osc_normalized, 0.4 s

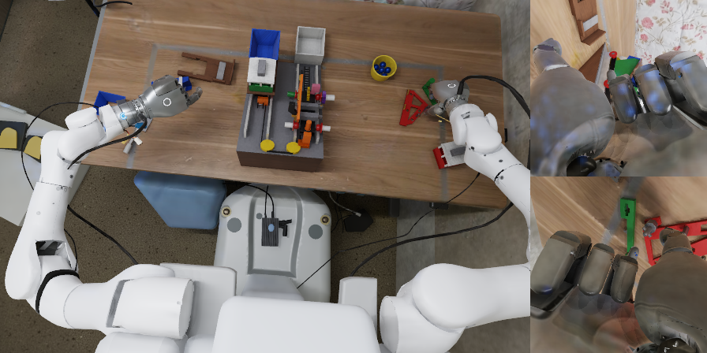R 590 -459 48, 2 -25 -97, -96 26 -9, 35, tips -63 -138 237, -60 -183 237, -29 -143 139, -8 -144 134, 11 -149 126. L 501 311 174, 70 7 -71, 46 -80 38, 72, tips -75 126 221, -74 212 223, -33 153 124, -12 156 120, 8 161 112. Camera 107 43 1037, 20 2 -98, 8 -100 0

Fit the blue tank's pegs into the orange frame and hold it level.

[0.001, 0.002, -0.002, 0.000, 0.000, 0.000, 0.20, 0.000, 0.000, 0.000, 0.000, 0.000, 0.000, 0.000, 0.000, 0.000, 0.000, 0.000, 0.000, 0.000, 0.000, 0.000, 0.021, 0.237, -0.138, 0.281, -0.291, -0.152, -0.72, -0.008, -0.021, -0.003, -0.011, 0.027, -0.005, 0.000, 0.000, 0.000, 0.000, 0.000, 0.000, 0.000, 0.000, 0.000]
